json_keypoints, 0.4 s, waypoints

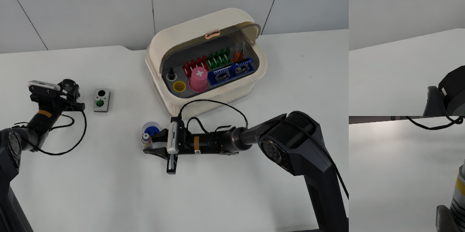R 317 83 81, 17 95 -27, 98 -18 -1, 29. L 543 322 75, 90 -32 -31, -33 -94 0, 42. Camera 9 43 896, 43 -5 -90, -11 -99 0
{"right": {"points": [297.1, -31.2, 112.9, 293.4, 87.0, 81.1, 341.5, 78.3, 80.7]}, "left": {"points": [435.8, 360.1, 113.1, 533.0, 293.0, 75.5, 553.5, 351.5, 75.4]}}

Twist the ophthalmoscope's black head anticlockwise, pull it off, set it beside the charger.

{"right": {"points": [297.1, -31.2, 112.8, 298.4, 86.0, 80.8, 336.5, 79.1, 80.6]}, "left": {"points": [437.4, 357.6, 104.1, 536.1, 295.1, 67.2, 553.0, 341.7, 66.7]}}
